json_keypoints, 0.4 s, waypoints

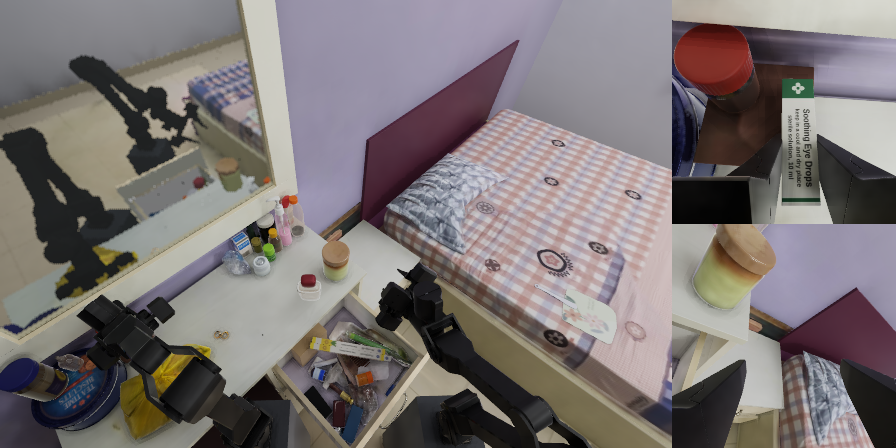R 318 -115 143, 87 28 -41, 49 -57 66, 64. L 226 565 83, 40 46 -79, 76 -66 0, 17. Camera -97 46 885, 64 -1 -77, -2 -100 0
{"right": {"points": [213.6, -148.7, 192.0, 297.6, -91.7, 115.5, 338.6, -139.2, 171.1]}, "left": {"points": [178.6, 509.8, 178.7, 240.4, 552.6, 83.4, 212.1, 577.2, 83.4]}}

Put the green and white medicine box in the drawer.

{"right": {"points": [212.7, -149.1, 192.6, 296.8, -92.4, 115.8, 337.9, -140.1, 172.1]}, "left": {"points": [168.8, 500.2, 197.0, 227.7, 545.0, 101.3, 204.4, 565.3, 101.4]}}
